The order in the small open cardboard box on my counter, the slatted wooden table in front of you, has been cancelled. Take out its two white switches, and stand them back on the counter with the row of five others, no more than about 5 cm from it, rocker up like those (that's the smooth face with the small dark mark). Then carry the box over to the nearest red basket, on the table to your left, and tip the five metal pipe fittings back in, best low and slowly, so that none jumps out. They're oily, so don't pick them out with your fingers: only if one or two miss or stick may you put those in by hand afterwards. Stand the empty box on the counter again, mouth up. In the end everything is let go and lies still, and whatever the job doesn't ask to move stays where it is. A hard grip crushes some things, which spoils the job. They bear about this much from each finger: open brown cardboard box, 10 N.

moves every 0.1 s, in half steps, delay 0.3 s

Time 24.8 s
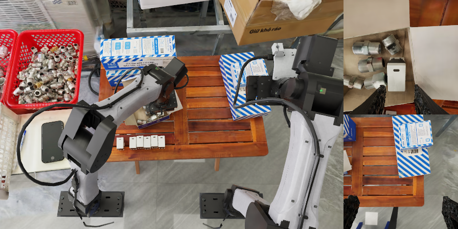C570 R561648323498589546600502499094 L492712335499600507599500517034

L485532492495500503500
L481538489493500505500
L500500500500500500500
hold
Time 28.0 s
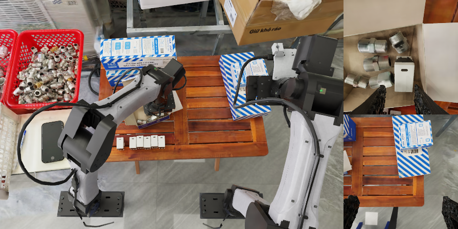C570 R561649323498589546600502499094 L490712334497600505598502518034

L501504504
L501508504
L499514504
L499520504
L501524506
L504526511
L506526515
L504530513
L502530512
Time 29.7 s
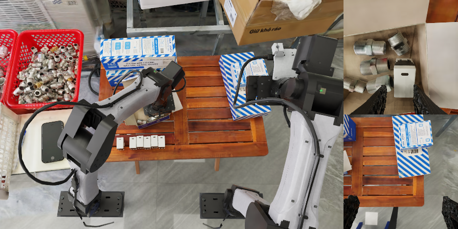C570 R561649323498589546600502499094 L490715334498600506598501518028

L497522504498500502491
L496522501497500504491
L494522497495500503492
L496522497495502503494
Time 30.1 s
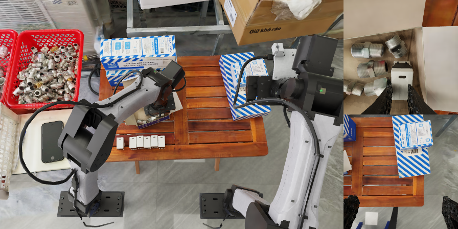C570 R561649323498589546600502499094 L490715334498600507598500518017

L498522498495502503495
L498522498496502501495
L501522496
L503522496
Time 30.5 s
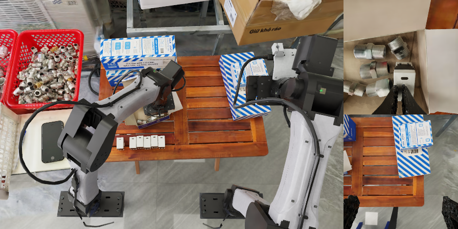C570 R561649323498589546600502499094 L489715335497600507598501519004

L503522496
L500500500500500500500
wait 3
L500496500
L500492500498502500500
L502492498498502500533
L508492499498502500533
L510492497498504500520
L513492496
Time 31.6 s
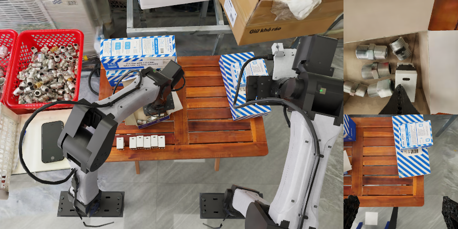C570 R561649323498589546600502499094 L489715335497600507598502519023

L513492496
L513492496
L510492497
L510492497
L508492497
L507492495
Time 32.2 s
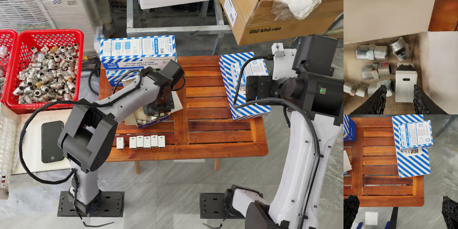C570 R561649323498589546600502499094 L489715335497600507598502519033

L505492495
L505496493
L503498492
L505498495
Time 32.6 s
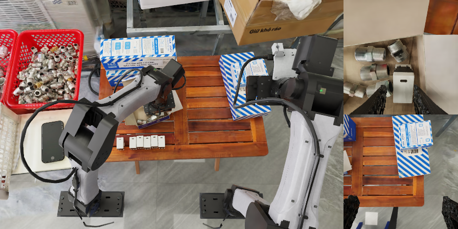C570 R561649323498589546600502499094 L490714336497600507598502519033

L503498496
hold
hold
hold
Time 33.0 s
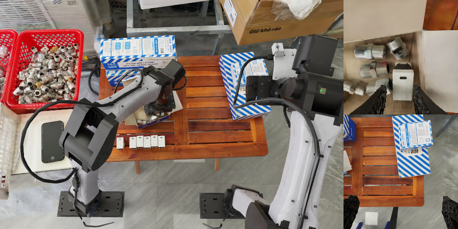C570 R561649323498589546600502499094 L490714335497600506598502518033

L504500501
L506502501
L504504503
L504506503
L504512503
L503516505
L501520504
L501524504
L501526504
L501528504
L500526502
L500524502
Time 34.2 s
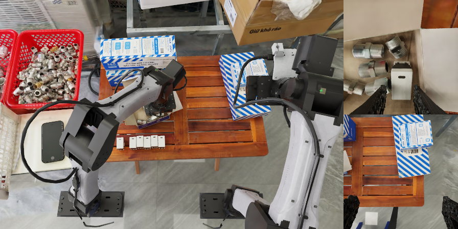C570 R561649323498589546600502499094 L491715335497600506598502518033

L500522502498500500495
L500522502498500500495
L498520502498500500491
L498516502500498500491
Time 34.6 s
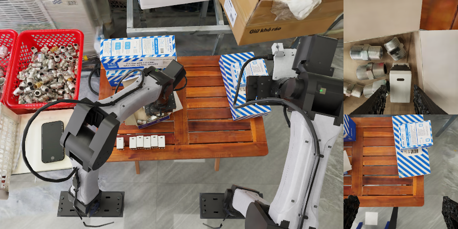C570 R561649323498589546600502499094 L491716335497600506598502518030

L498508502500498500491
L498506502500498500491
L496506499500498500495
L496506499500498502495
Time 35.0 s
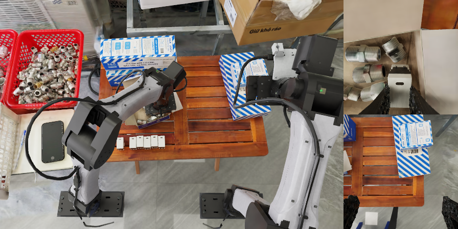C570 R561649323498589546600502499094 L491717335497600505598502517022

L500500500500500500495
L500500500500500500506
hold
hold
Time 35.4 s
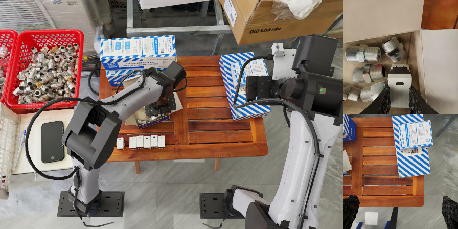C570 R561649323498589546600502499094 L491717335497600505598502517022

L496476499
L494450497
L497408492
L498368484502502498500
L507342465502506498500
L511332441502508498500
L508370443502508498500
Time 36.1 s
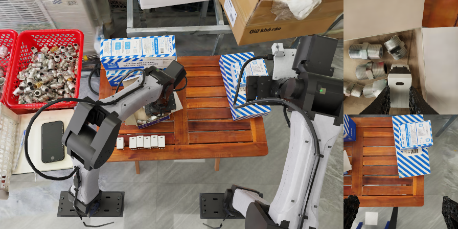C570 R561649323498589546600502499094 L491710335497600504598503517022

L513412427500506500500
L514444419498504502500
L521454414
L523478414500502500500
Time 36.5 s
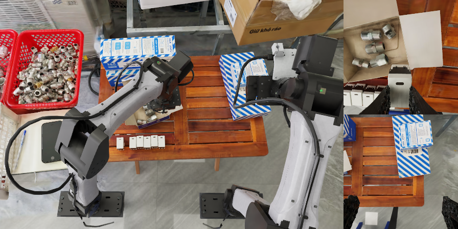C570 R561649323498589546600502499094 L495696330498600506599501511022

L520500422500500500500
L518516434502498498500
L523530453507498495500
L525534467509498491500
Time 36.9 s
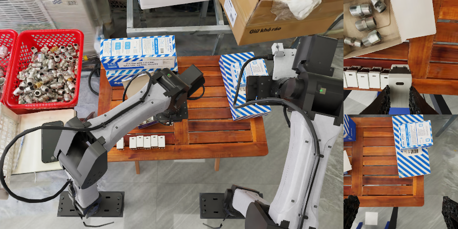C570 R561649323498589546600502499094 L499697317496600503600504505022

L525532479512498488500
L525512494512496486500
L524506503512496486500
L521504507512496488500
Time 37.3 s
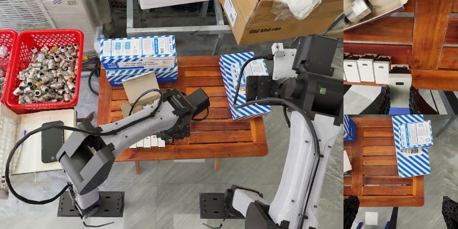C570 R561649323498589546600502499094 L500708308492600500600508503022

L516508504510496489500
L512508502509496493500
L512504502509496493500
L512502504507496495500
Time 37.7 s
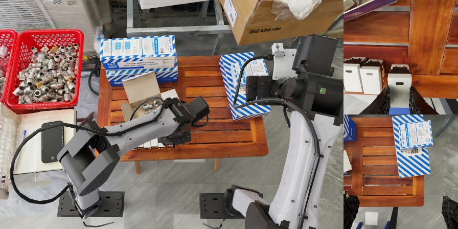C570 R561649323498589546600502499094 L501714307495600503600504503022

L510502503507496495500
L508502503507496497500
L506506501504498499500
L506506501
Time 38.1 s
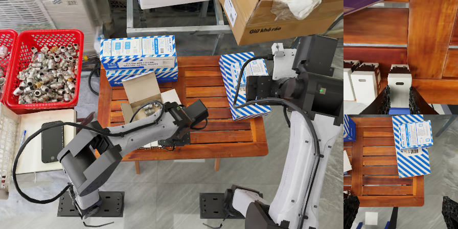C570 R561649323498589546600502499094 L502717307497600504600502503022

L506502501
L504500501
hold
hold
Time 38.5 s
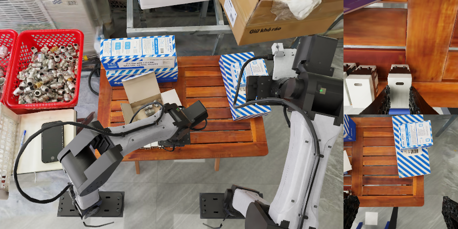C570 R561649323498589546600502499094 L502718307498600504600502503022

hold
L502500498504498501514
L502500498504498501513
L502500500504498501508
L497496504
L495496505
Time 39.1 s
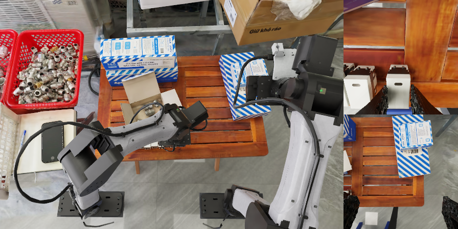C570 R561649323498589546600502499094 L503718307499600505600501503034

L495496505
L491470509
L486446510
L473422520500506502500
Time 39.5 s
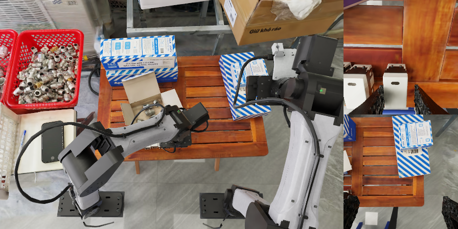C570 R561649323498589546600502499094 L503718307499600506600501504034

L463400531498512502500
L461404535497526504500
L458420526493540507500
L460442512488550510500
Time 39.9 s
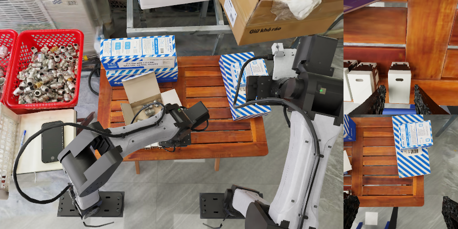C570 R561649323498589546600502499094 L502714308497600505600503503034

L460450508488556512500
L462456511486556512495
L464460513486558514495
L462468513484558514491
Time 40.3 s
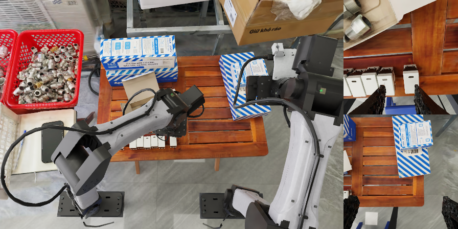C570 R561649323498589546600502499094 L498706313494600504599506486034

L460474512484558516491
L458478512483558518493
L460478512485558518500
L462480513486560516500
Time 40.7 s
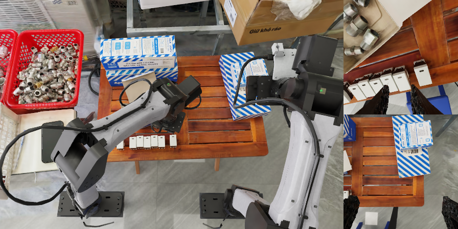C570 R561649323498589546600502499094 L494701317490599501590510458022

L460480512484558516500
L462482513483558518500
L462484513483558518500
L464486511483558518500
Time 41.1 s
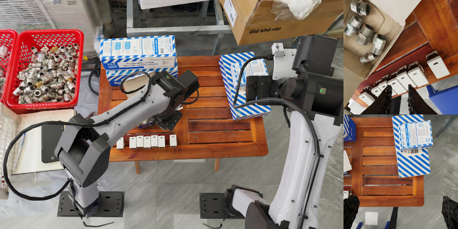C570 R561649323498589546600502499094 L491700319484599500578513438021

L464486509484558516500
L466488509484556516500
L468490509484556516500
L473496508486544514500
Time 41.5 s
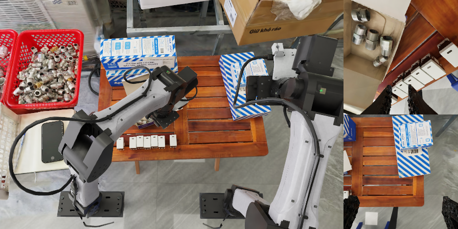C570 R561649323498589546600502499094 L488700321477597500558514420021

L475500506488532510500
L477502505491522509500
L479500503491514505500
L482500499491508505500
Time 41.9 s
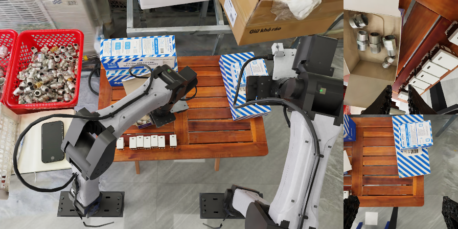C570 R561649323498589546600502499094 L486701322472596502539513409021

L484500498492504503500
L486500498493504503500
L486500498493504503500
L486500498493502503500
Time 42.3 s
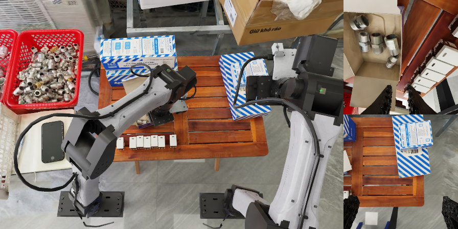C570 R561649323498589546600502499094 L485701323471596503535513407021

L486500496493502503500
L491500495493502503500
L493498493495502503500
L495498493
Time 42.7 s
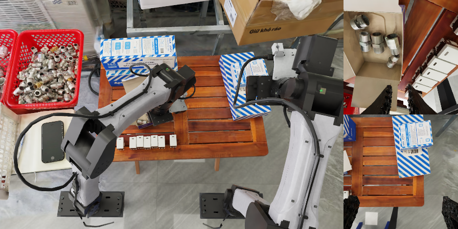C570 R561649323498589546600502499094 L484701324471596502534512407021

L499498496
L500498498
L500498498
hold
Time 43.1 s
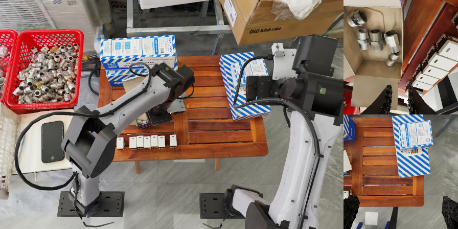C570 R561649323498589546600502499094 L483701323470595500533511406021

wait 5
L499522504
L495544505500498498500
L495546507
L498546512
L503540519505498495500
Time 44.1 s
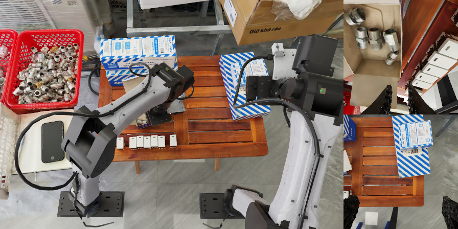C570 R561649323498589546600502499094 L483702322469595499533510406021

L506536517505498495500
L506530515
L506534513
L506536511
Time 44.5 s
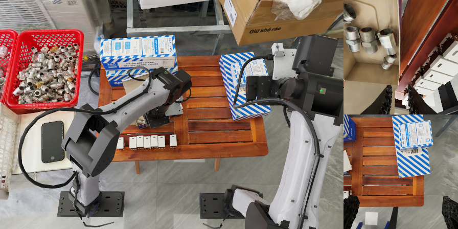C570 R561649323498589546600502499094 L481708322468595498534510407021

L504536511
L504534511
L504532511
L504532511
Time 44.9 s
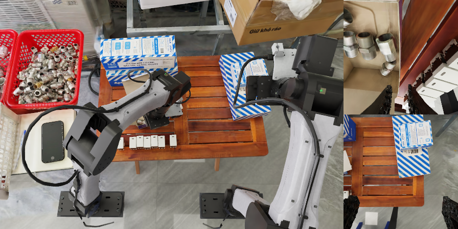C570 R561649323498589546600502499094 L481711322468595498534510407021

L504528511
L504528511
L504526511
L503522510
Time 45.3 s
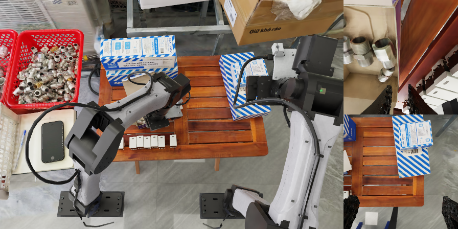C570 R561649323498589546600502499094 L482714322469595498534510407021

L503520510
L503516508
L503514508
L501514508
